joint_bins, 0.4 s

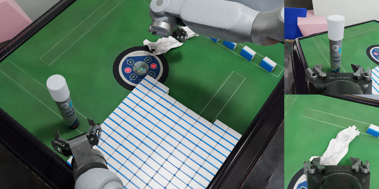R joints 10 42 -67 59 151 -5 62, 628 -532 67, 24 -37 -90, -89 -46 -5, 84. L joints 25 -63 43 -105 -78 23 -60, 557 -68 144, 79 -29 -54, -34 -94 0, 84. Camera 137 76 987, 36 -36 -86, -70 -72 0

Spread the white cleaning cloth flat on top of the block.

120 152 149 106 128 158 152 255 122 129 135 128 123 123 126 210
